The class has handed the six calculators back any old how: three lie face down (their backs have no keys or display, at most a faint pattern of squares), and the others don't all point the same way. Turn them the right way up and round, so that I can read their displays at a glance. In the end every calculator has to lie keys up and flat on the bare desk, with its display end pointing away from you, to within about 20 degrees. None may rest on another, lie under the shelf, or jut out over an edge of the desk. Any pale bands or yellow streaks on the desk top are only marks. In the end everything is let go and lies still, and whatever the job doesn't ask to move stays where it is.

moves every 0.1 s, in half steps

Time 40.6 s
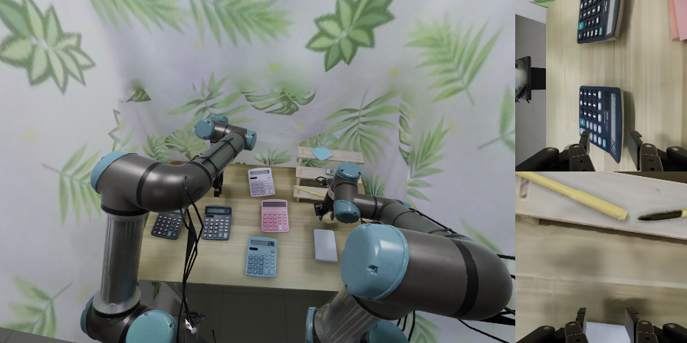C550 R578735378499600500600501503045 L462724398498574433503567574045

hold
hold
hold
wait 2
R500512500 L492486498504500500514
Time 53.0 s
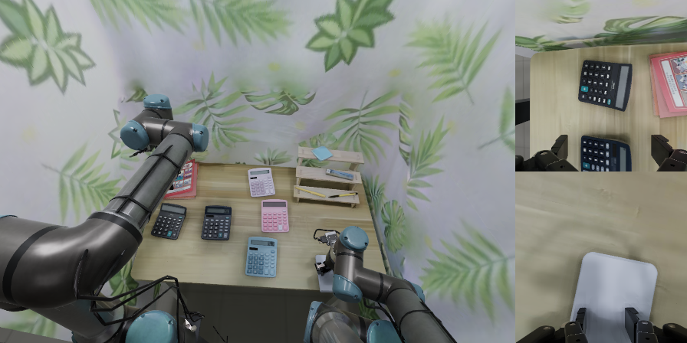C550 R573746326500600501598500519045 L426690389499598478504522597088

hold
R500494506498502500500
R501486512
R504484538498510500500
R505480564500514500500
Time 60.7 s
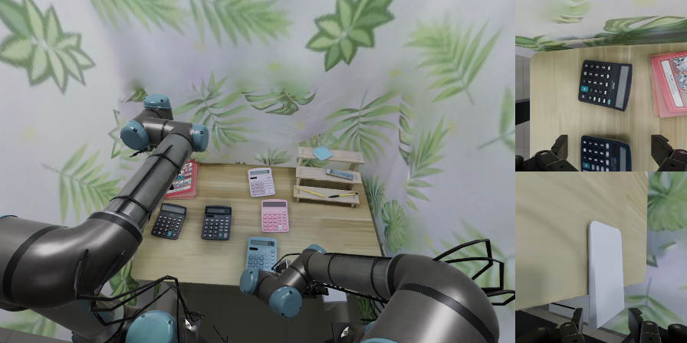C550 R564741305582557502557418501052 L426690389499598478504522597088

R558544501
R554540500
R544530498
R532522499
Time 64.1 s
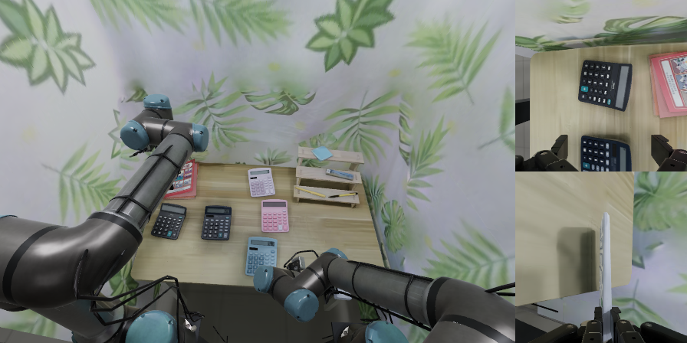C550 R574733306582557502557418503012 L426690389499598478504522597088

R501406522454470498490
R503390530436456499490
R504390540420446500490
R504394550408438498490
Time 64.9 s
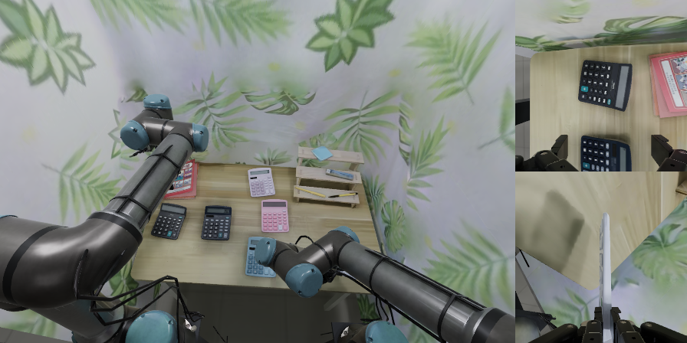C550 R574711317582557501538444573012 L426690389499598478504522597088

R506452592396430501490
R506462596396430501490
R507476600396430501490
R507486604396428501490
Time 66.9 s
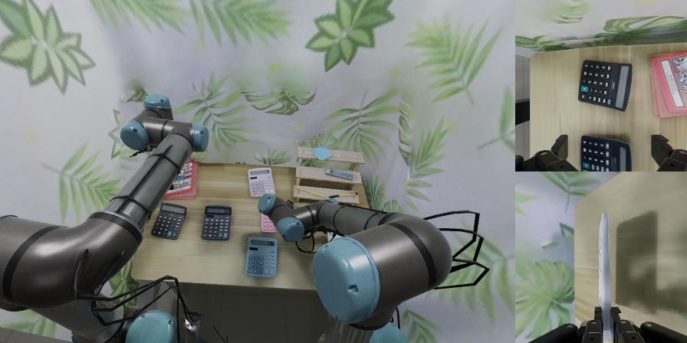C550 R577730361581558497442581504012 L426690389499598478504522597088

R500508500
R500504498
hold
hold
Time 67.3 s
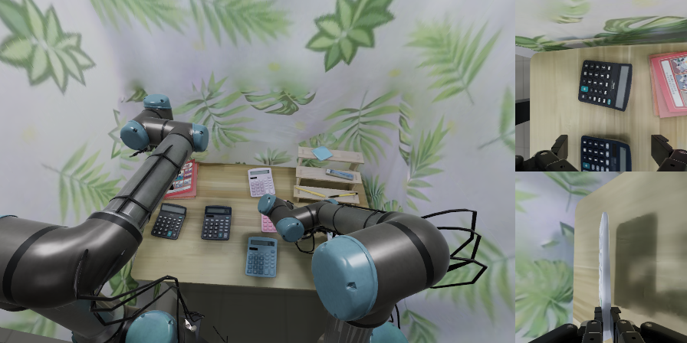C550 R577730361581558497442581501012 L426690389499598478504522597088

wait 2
R500506500
R500510500
R500522500
R500532500
R500536500
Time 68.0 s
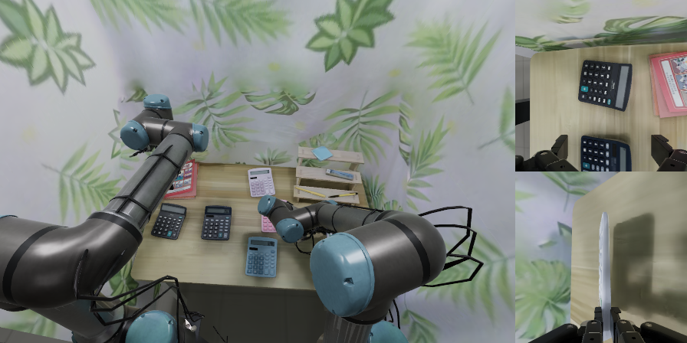C550 R577733361581558497442581501012 L426690389499598478504522597088

R500538500
R502530500502500500514
R502520500
R504510500502500500518
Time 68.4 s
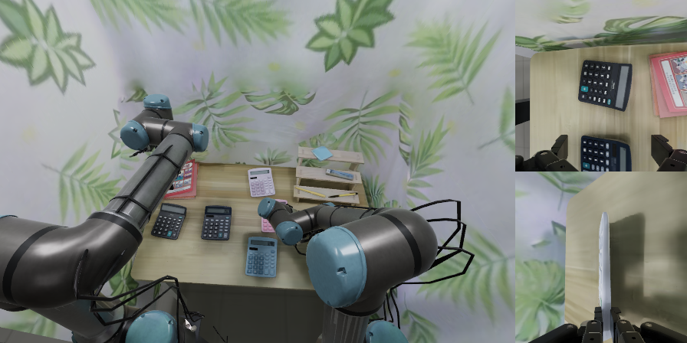C550 R577736361581558497442581502012 L426690389499598478504522597088

R508502500500500502518
R510498500500500502533
R512494499500500504519
R508498500500500510526
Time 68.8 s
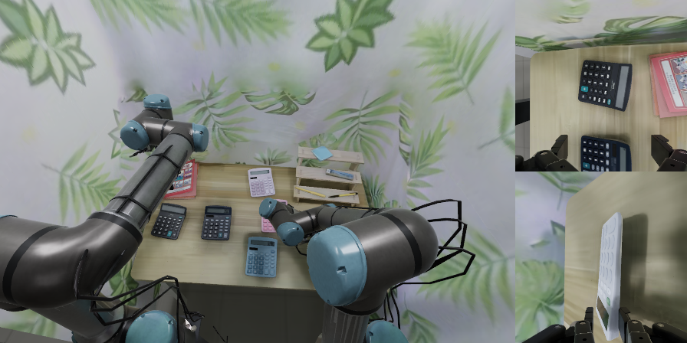C550 R578737361581559497441581502033 L426690389499598478504522597088

R506506500501500516524
R500518500501500524521
R494526502501500530512
R486528503501500530510
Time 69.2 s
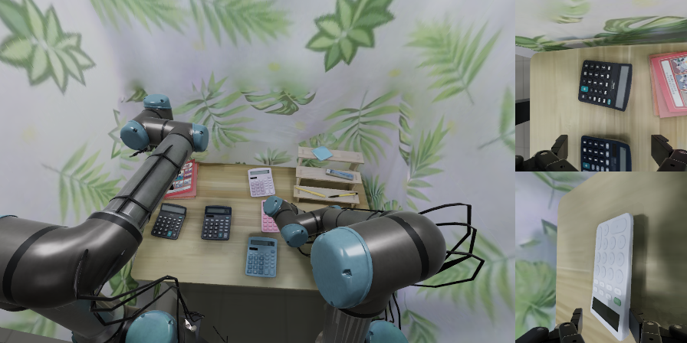C550 R578738361576565497435576502054 L426690389499598478504522597088

R478526503501500530505
R468520503503500524500
R462512502503500518500
R460498502503500512500
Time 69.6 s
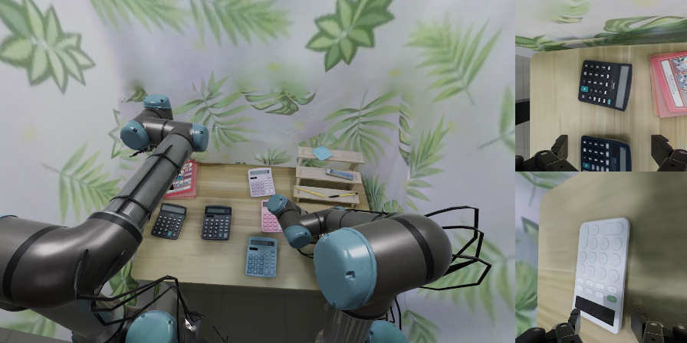C550 R575741361568573497427568502058 L426690389499598478504522597088

R462486502500500508500
R464460504500500508505
R468436503500500508505
R474426503502500508505
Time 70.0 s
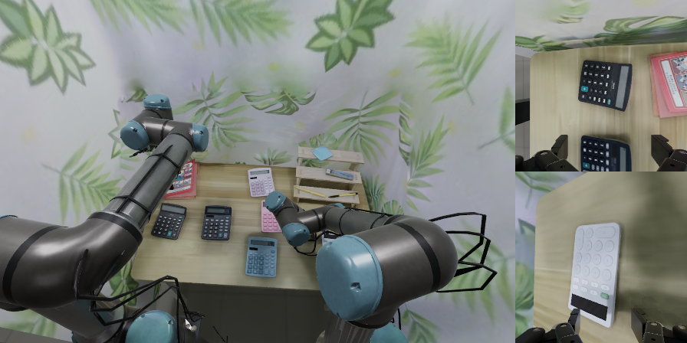C550 R571738361566575497425566502059 L426690389499598478504522597088

R478422503502500506505
R484440503
R490458502
R494474502
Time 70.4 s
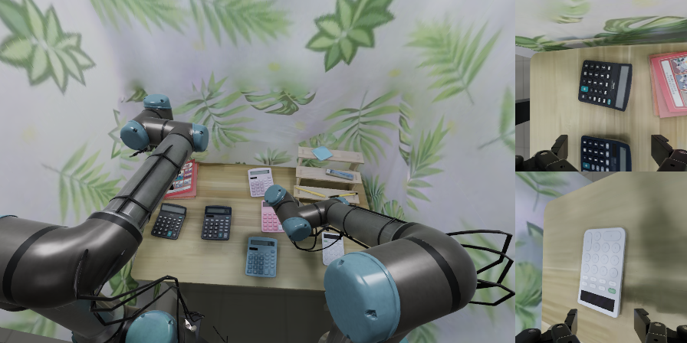C550 R569731361564577497423564503063 L426690389499598478504522597088

R496486502
R496492502
R496494502
R498496502
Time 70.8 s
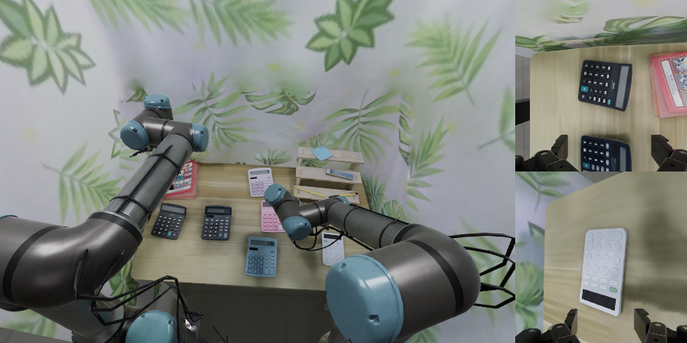C550 R569730361564577497423564503063 L426690389499598478504522597088

hold
hold
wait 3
R504482502500500506508
R508462502501500512508
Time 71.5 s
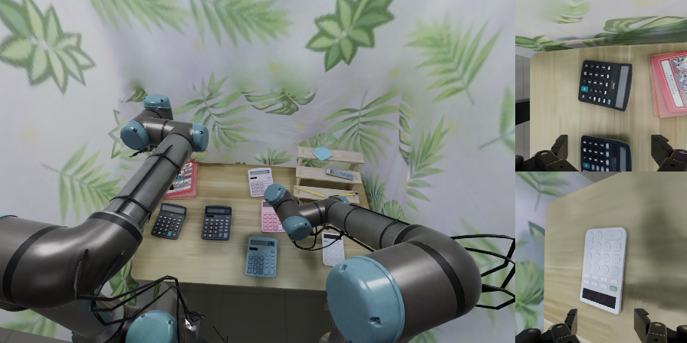C550 R569729362564577498423564503063 L426690389499598478504522597088

R520426505499500522517
R532396509499500530517
R551364514500500544522
R567338519502500554517
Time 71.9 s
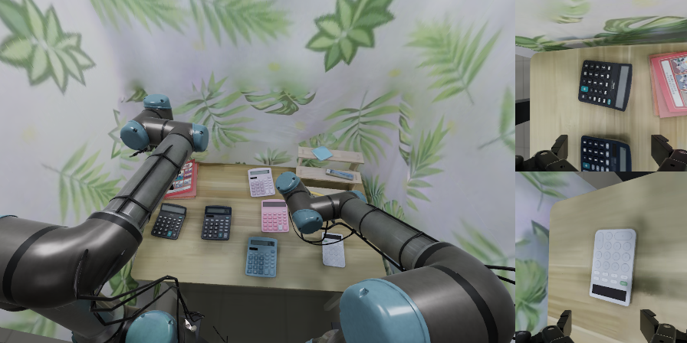C550 R572717363554584497416554503078 L426690389499598478504522597088

R575334521503500558514
R577336520503500560508
R567360517502500554505
R557382513502500548500
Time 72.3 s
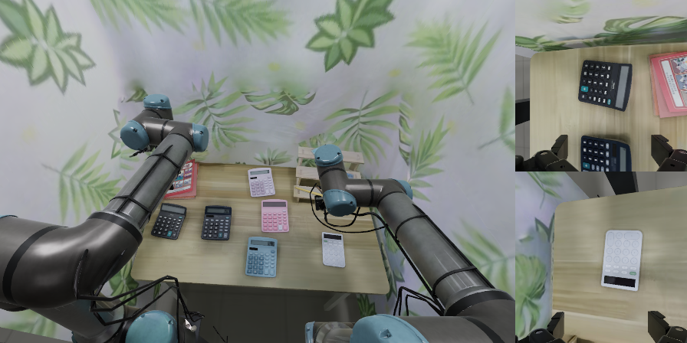C550 R581699365532595498405532504088 L426690389499598478504522597088

R538418508504500534500
R524448505503500522500
R512472501503500512500
R506486500500500506500
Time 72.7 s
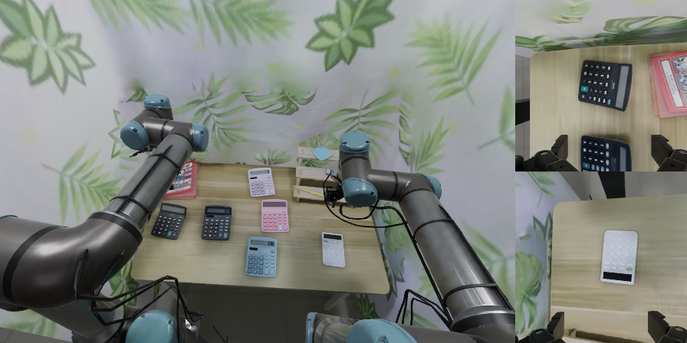C550 R584691366521598499402521504088 L426690389499598478504522597088

R504494500
hold
hold
hold
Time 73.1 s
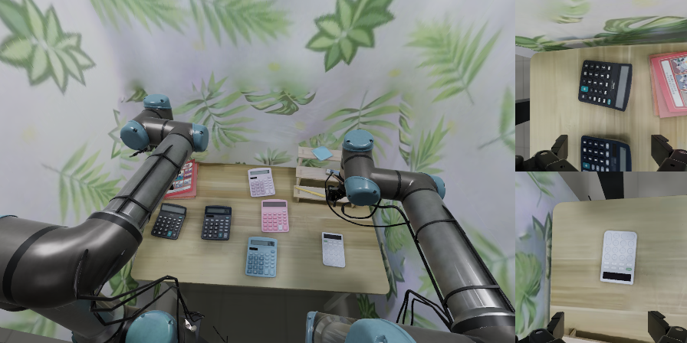C550 R585690366520598499402520504088 L426690389499598478504522597088

hold
hold
hold
hold
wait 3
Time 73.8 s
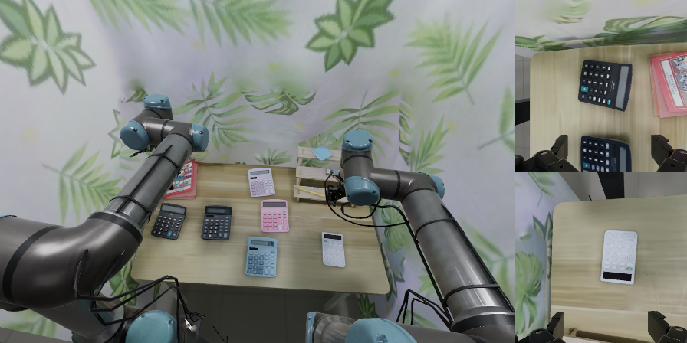C550 R585690366520598499402520504088 L426690389499598478504522597088

hold
hold
hold
hold
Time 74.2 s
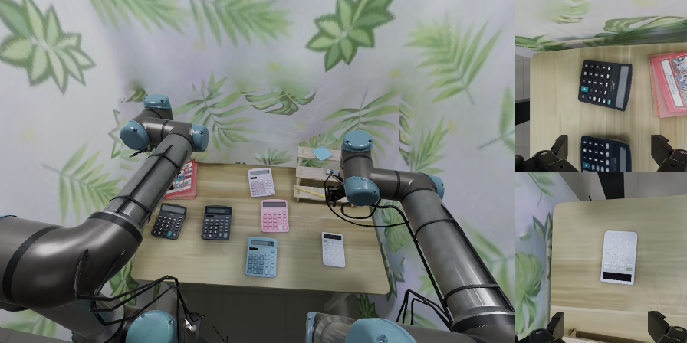C550 R585690366520598499402520504088 L426690389499598478504522597088

hold
hold
hold
hold
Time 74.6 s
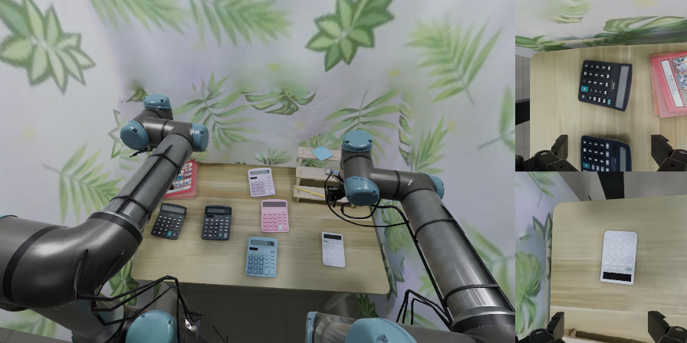C550 R585690366520598499402520504088 L426690389499598478504522597088

done
